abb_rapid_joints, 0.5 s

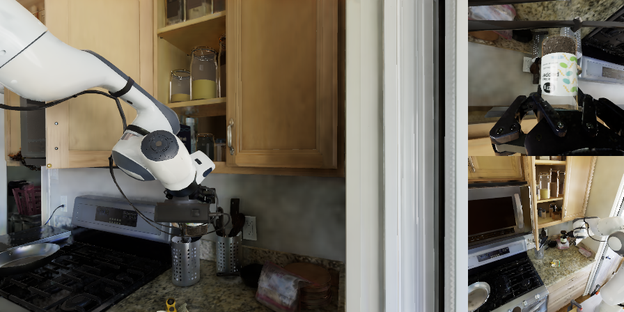R joints -6 -1 1 -127 96 157 -111, 663 -39 388, 80 31 -52, -37 93 0, 66. Camera 42 -482 546, 89 45 -1, 45 -89 0
MoveAbsJ [-6.3,-1.0,0.7,-127.2,96.1,156.7,-110.9], vmax, fine, tool0;
g_MoveTo 65.6;

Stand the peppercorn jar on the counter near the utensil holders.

MoveAbsJ [-8.1,8.6,-1.5,-124.1,108.9,150.6,-126.9], vmax, fine, tool0;
g_MoveTo 25.5;
